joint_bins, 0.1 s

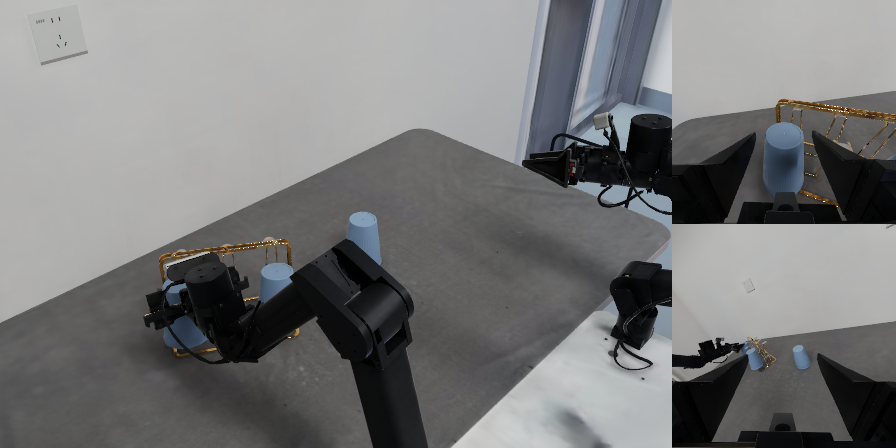R joints 3 18 37 -22 -21 18, 218 -232 315, 92 39 -10, 34 -88 -34, 90. L joints 6 106 57 35 17 4, 533 297 162, 95 -21 -25, -22 -98 0, 75. Camera -265 710 859, 60 -58 -56, -70 -71 -1

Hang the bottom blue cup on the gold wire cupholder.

128 128 128 128 128 128 255 123 120 125 122 125 128 211
